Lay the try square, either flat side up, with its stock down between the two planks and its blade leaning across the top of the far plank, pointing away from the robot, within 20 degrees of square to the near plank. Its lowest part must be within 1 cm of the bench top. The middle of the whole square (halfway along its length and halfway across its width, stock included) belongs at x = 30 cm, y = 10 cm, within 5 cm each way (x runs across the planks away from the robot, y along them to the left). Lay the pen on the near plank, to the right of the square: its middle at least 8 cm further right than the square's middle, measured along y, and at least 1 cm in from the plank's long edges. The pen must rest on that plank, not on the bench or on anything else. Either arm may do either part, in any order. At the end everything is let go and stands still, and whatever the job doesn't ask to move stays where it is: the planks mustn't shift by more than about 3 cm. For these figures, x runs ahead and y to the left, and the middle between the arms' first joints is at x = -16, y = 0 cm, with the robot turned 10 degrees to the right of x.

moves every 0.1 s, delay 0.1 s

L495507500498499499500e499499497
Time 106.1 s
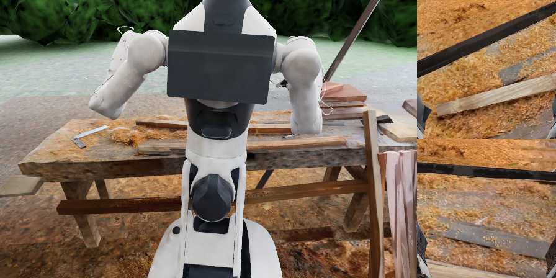C532 R609626595484555582598503517120e597618473 L438595586530561573593499463120e401599476

L481527500493495496500e494496489
L460553497486488492500e489491479
L437576490481481490500e485485471
L415591478478475491500e482479466
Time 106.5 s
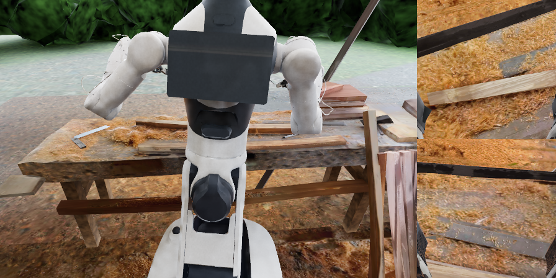C532 R609626595484555582598503517120e597618473 L424613585527569567596483479120e397596469

L394598462476469493500e481473466
L379595444477465496500e481469468
L424555460487479499500e489480481
L420547451487478503500e490478485
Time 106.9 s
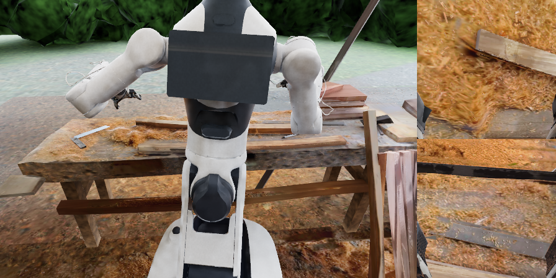C532 R609626595484555582598503517120e597618473 L385647568508585553594476525120e391586458

L392547433486470505500e486470484
L420535445489479505500e491479489
L428522445491482507500e493480492
L416515438491478509500e491476494
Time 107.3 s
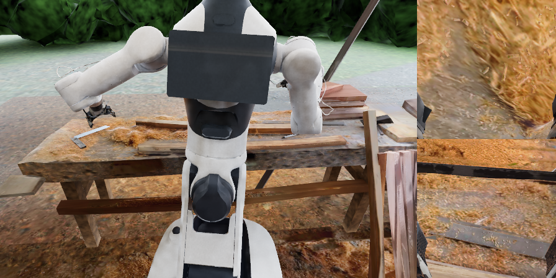C532 R609626595484555582598503517120e597618473 L352660548488591541582486556120e387578453

L416512432490479510500e493478495
L450503458494488507500e496487497
L480499483497495503500e498494499
L496499497
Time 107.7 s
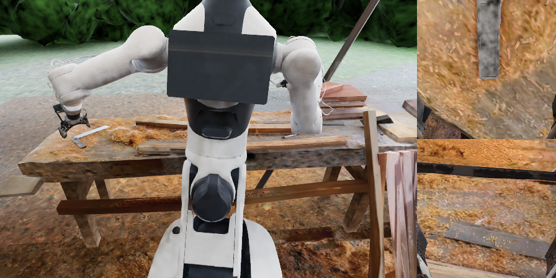C532 R609626595484555582598503517120e597618473 L329663528472592527569500572120e385572452

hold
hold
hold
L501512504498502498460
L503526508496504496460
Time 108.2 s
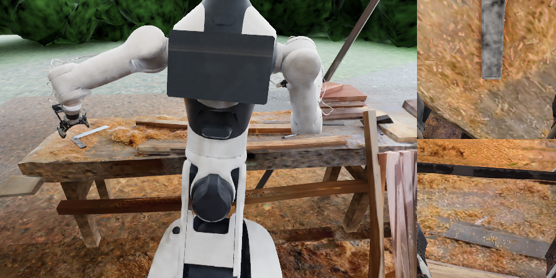C532 R609626595484555582598503517120e597618473 L329665529473593526570500572107e385573454

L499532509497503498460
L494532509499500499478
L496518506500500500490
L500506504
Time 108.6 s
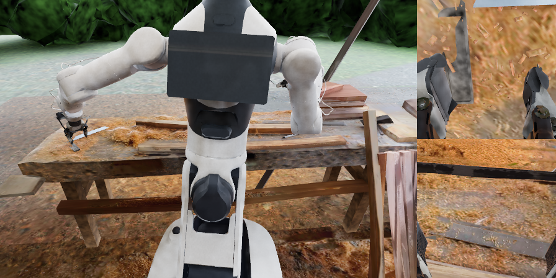C532 R609626595484555582598503517120e597618473 L328676532476594524571500570066e385577462

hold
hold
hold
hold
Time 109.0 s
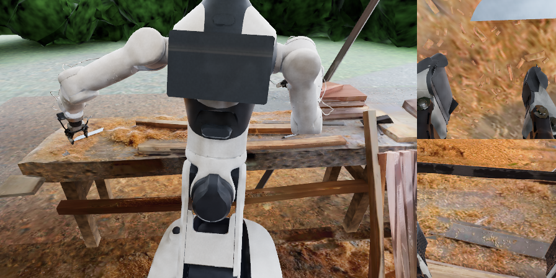C532 R609626595484555582598503517120e597618473 L328676532476594525572500570066e386577463

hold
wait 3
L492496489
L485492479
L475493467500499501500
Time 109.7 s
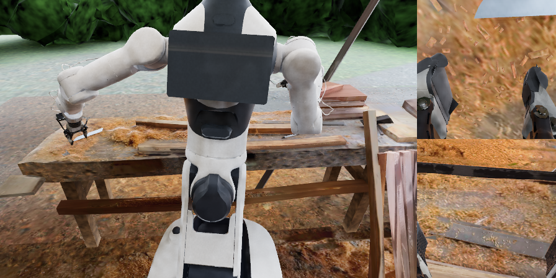C532 R609626595484555582598503517120e597618473 L326675528477594525572500569066e385577462

L471495463
L473501464500498501500
L478506470
L489505484
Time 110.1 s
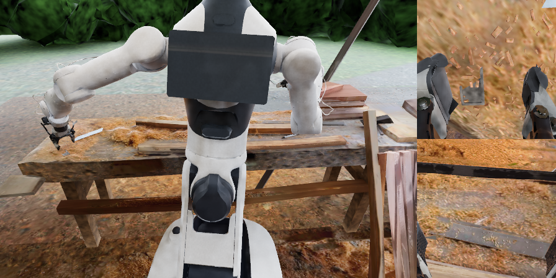C532 R609626595484555582598503517120e597618473 L316675515475593526571500570066e385575459

L497501495
hold
hold
hold
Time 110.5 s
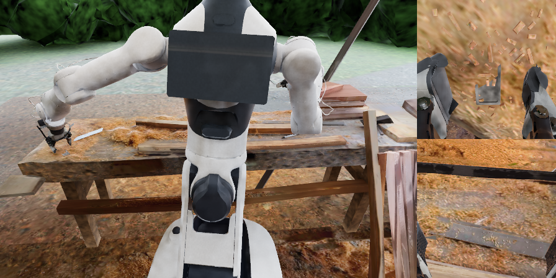C532 R609626595484555582598503517120e597618473 L315676514475594525571500570066e385576459

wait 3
L497507502501500501484
L496515504501500501484
L498517503500500499491
L498513504
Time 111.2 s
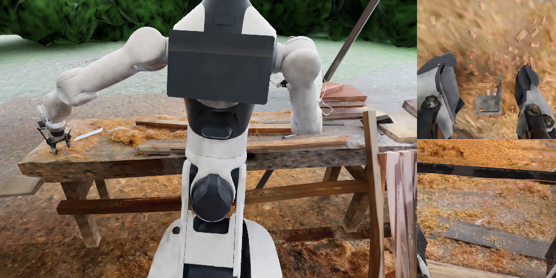C532 R609626595484555582598503517120e597618473 L314680515475593526571500570051e386579462

L499506502500500500460
L501503500500500500460
L501502499499500500463
L501502500499500500472
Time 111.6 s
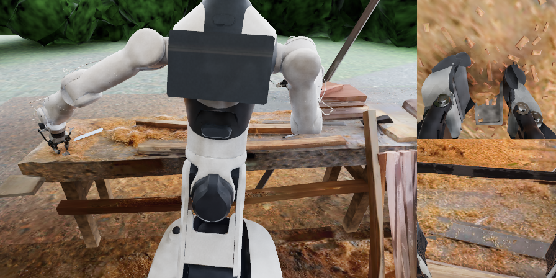C532 R609626595484555582598503517120e597618473 L313681516474593526571500570029e387581465

L501501500500500499472
L501501499500500499472
L501502498
L501502499
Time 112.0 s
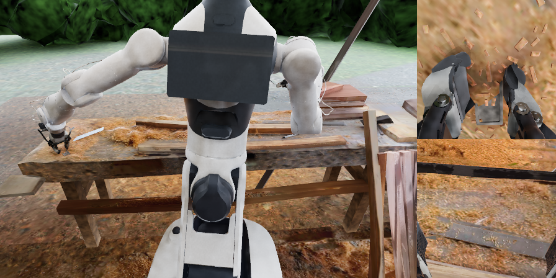C532 R609626595484555582598503517120e597618473 L313681516475593526571500570029e387581465

L501501499
L501501498
L501502498
L501502499
L501501499
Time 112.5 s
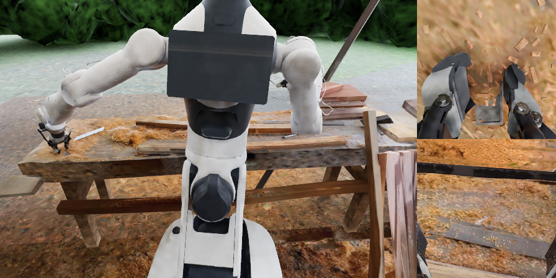C532 R609626595484555582598503517120e597618473 L313681516475593526571499570029e387581465

L502501499
L502502498
L501502498
L501502499
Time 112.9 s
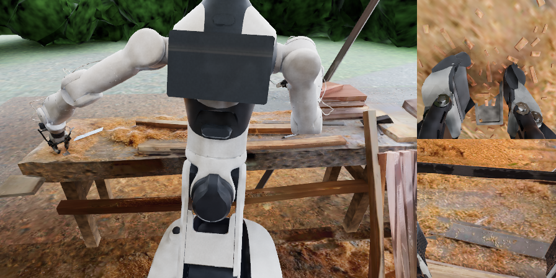C532 R609626595484555582598503517120e597618473 L313681516475593526571500570029e387581465

L501502499
L501502499
L502502498
L502501498
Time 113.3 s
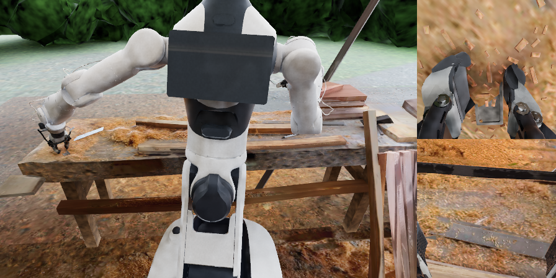C532 R609626595484555582598503517120e597618473 L313681516475593526571500570029e387581466

L502502498
L501502499
L501502499
L501502499
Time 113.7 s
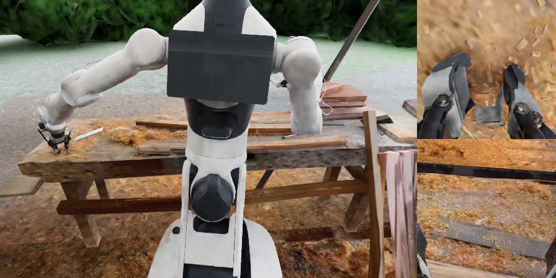C532 R609626595484555582598503517120e597618473 L313681516475593526571500570029e387581465

L502502499
L502502498
L502502498
L502502498
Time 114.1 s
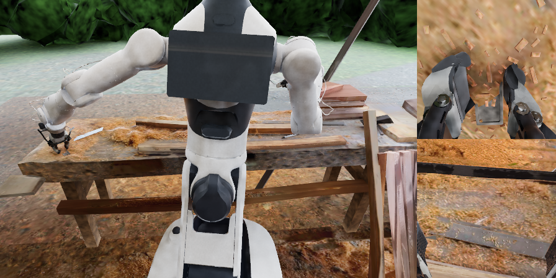C532 R609626595484555582598503517120e597618473 L313681516475593526571500570029e387581465

L501502498
L502490499500500499490
L503478499502500497490
L518466502505500496490
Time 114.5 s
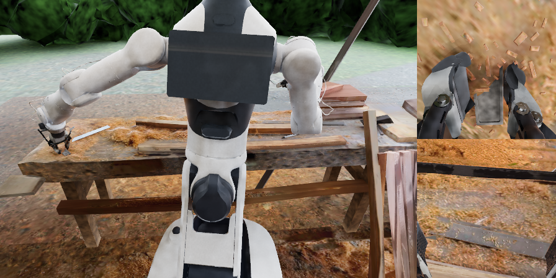C532 R609626595484555582598503517120e597618473 L315678515477593527571497571029e386578460

L535462505506500495490
L551473509504498495490
L557483513503493497490
L562492521502490498490
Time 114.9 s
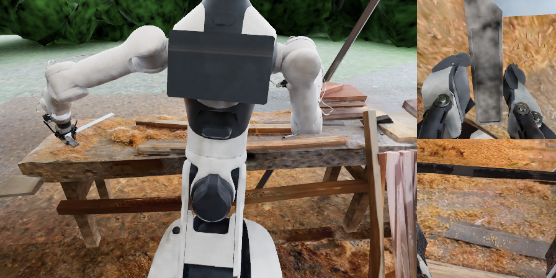C532 R609626595484555582598503517120e597618473 L332667518480593531564488576029e386570446

L562496527501488499490
L563498530501488500490
L565499531501488500490
L565499530500488499490
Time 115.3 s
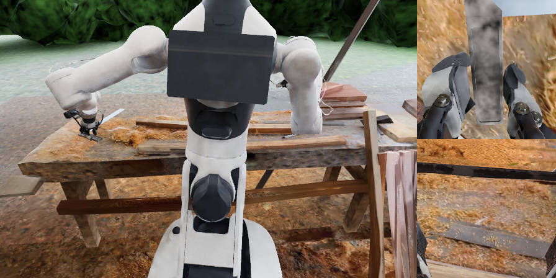C532 R609626595484555582598503517120e597618473 L356667527473593525547490588029e389573443

L564498531501488499490
L563498532501488500490
L563498528498488503490e472466569
L571500524496484503490e482482575
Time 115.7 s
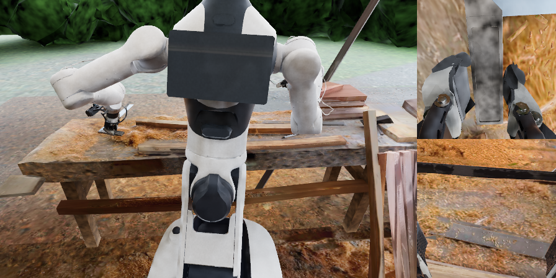C532 R609626595484555582598503517120e597618473 L377666539472593524533485593029e387575453

L579500522495481504490e496506575
L583498515496483504490e509528559
L589496511498486504490e520543548
L596496505501491503490e526548536
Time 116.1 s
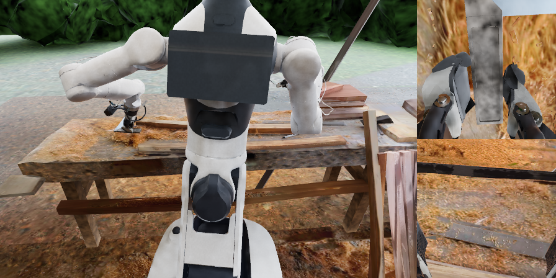C532 R609626595484555582598503517120e597618473 L398668545467593519516485598029e387580467

L600497502505496501490e530548528
L598498501508499499490e532545521
L583500500509501498490
L567500500509500500490
